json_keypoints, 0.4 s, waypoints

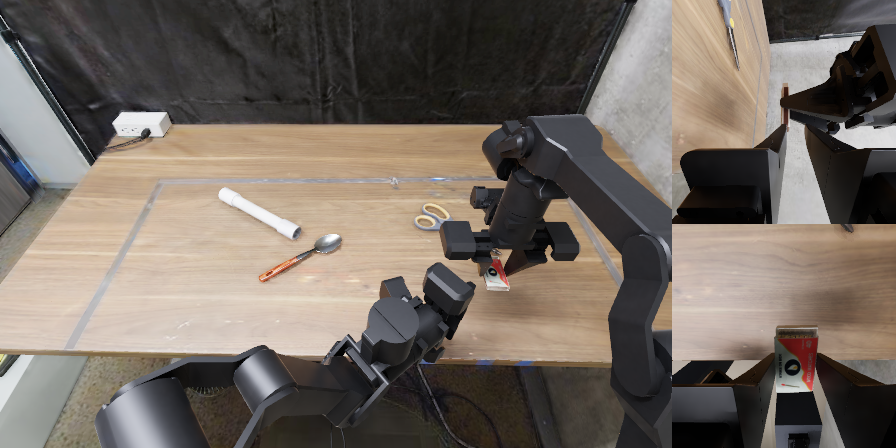R 380 -221 139, -3 0 -100, -1 -100 0, 32. L 335 -168 145, 63 -78 -4, 2 -4 100, 17. Camera 23 19 632, 68 2 -73, 2 -100 -2
{"right": {"points": [384.0, -220.8, 259.1, 380.5, -195.2, 139.1, 379.8, -247.5, 139.3]}, "left": {"points": [259.8, -74.6, 150.6, 335.6, -168.5, 163.8, 334.8, -167.1, 126.9]}}

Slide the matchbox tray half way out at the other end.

{"right": {"points": [383.1, -218.3, 259.8, 362.8, -206.0, 140.0, 397.1, -235.2, 139.7]}, "left": {"points": [259.8, -74.7, 147.2, 335.7, -168.6, 160.7, 334.9, -167.1, 122.8]}}
